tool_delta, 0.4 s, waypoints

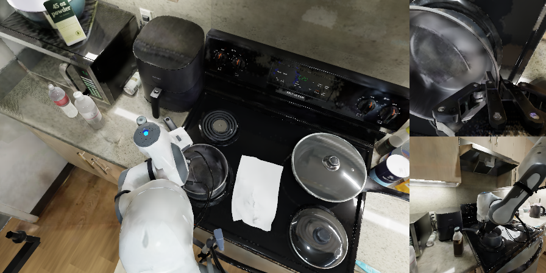R -99 901 353, 13 98 15, -98 10 18, 7. Camera 979, 0 89 46, 100 0 0

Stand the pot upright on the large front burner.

R504499500500500500493
